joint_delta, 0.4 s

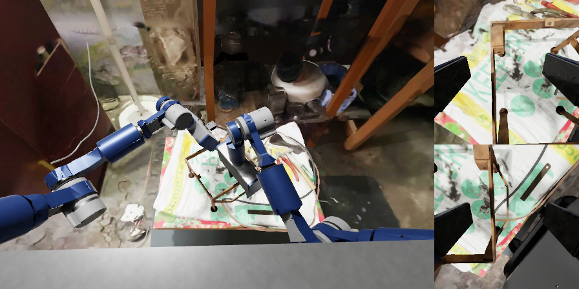R joints -71 119 69 -83 -30 110 78, 442 -85 187, 8 -15 -99, -85 -53 1, 86. L joints -130 -103 141 -57 -27 63 9, 629 4 190, 27 -42 -86, -84 -54 0, 86. Torso joints 250. Base. Camera 119 1 831, 61 -1 -79, -2 -100 -1

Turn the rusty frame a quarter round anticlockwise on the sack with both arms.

B519506501
